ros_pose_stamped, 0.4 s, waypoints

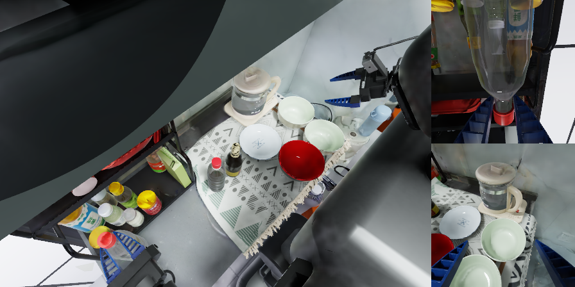R 250 -409 218, 77 32 -55, 39 -92 1, 102. L 332 385 245, 100 8 -5, -8 100 0, 30. Camera 130 255 771, 37 -35 -86, -68 -73 0
right_pose: {position: {x: 0.2505, y: -0.4088, z: 0.2184}, orientation: {x: -0.863, y: -0.179, z: -0.463, w: 0.091}}
right_gripper: {position: 0.1022}
left_pose: {position: {x: 0.3322, y: 0.3852, z: 0.2448}, orientation: {x: -0.030, y: 0.723, z: 0.029, w: 0.690}}
left_gripper: {position: 0.0295}

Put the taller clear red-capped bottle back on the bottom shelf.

left_pose: {position: {x: 0.3498, y: 0.2438, z: 0.2556}, orientation: {x: 0.027, y: 0.726, z: -0.028, w: 0.687}}
left_gripper: {position: 0.0136}
